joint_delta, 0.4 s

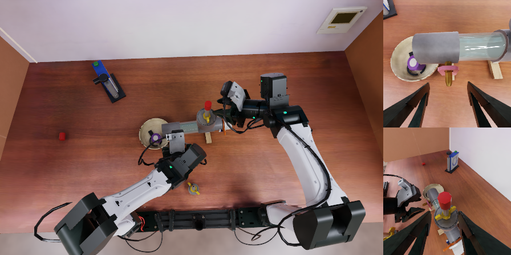R joints 7 83 71 -37 -48 -39, 342 -77 270, 34 80 -50, 91 -40 -3, 41. L joints -52 83 40 -20 -35 -48, 267 70 90, 69 7 -72, 9 -100 -1, 61. Camera 37 15 903, 35 0 -94, -4 -100 -1

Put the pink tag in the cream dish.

R502496508498504500501 L511509491538507522499
